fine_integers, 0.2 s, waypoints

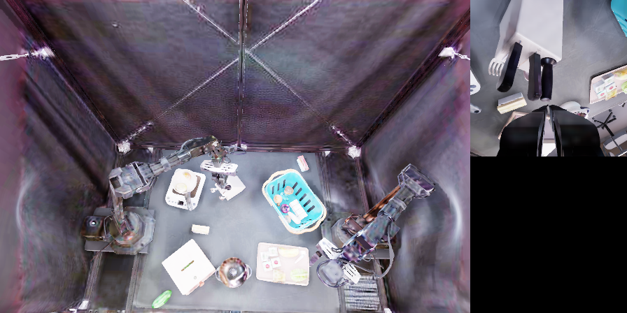R -170 -273 271, -37 43 -82, -76 -65 -1, 62. L 157 68 191, -43 -17 -89, -26 -92 30, 0. Camera -232 11 1256, 44 1 -90, 3 -100 0
-17000,-27271,27133,-25258,11572,7839,6186,15682,6752,19059,27908,-4700,-5926,0

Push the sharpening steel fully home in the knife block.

-16986,-27284,27130,-25261,11627,7817,6280,15792,6594,18426,27959,-4762,-6085,0
